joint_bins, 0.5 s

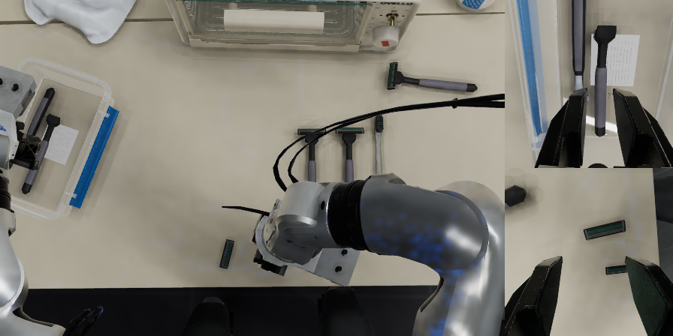R joints -124 -33 111 -16 -47 -44 19, 192 -1 49, 2 13 -99, -92 39 3, 47. L joints -94 67 -95 49 -54 55 -51, 325 319 53, 18 -6 -98, -34 -94 0, 20. Camera 150 -6 842, 17 4 -99, -2 -100 -4

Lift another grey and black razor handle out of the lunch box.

130 137 124 125 102 118 114 149 138 125 131 131 123 123 135 58
